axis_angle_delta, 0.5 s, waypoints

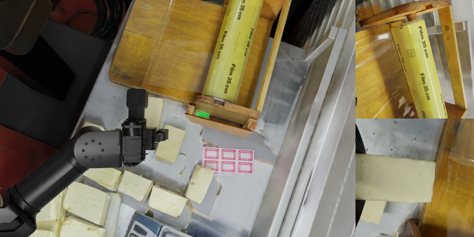R 373 -123 139, 0 28 -96, 94 33 9, 53. L 263 331 255, 77 -23 -59, -28 -96 1, 95. Camera 509 -245 1235, -7 17 -98, 92 38 0

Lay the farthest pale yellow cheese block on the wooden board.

right position: -5.8 18.1 -3.4; rotation: 0.20 0.26 0.94 10.7; gripper: 1.3
